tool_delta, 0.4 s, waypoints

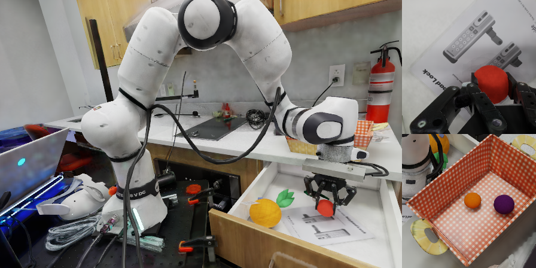R 344 448 532, -11 99 -8, -77 -3 64, 41. Camera 527, -3 28 96, 99 12 0

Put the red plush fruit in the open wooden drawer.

R497491509504499501459
